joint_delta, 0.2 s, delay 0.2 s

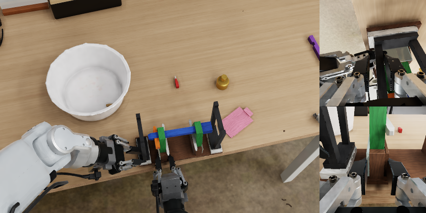R joints -49 75 -31 102 24 -7 66, 528 -16 21, 98 -8 -17, -8 -100 1, 24. L joints -55 -62 122 -86 100 13 -37, 519 41 50, 3 -66 -75, 99 -7 10, 22. Camera 181 80 1010, 44 -11 -89, -24 -97 0

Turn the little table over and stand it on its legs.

R501501500500500500499476 L454534513489503498461501
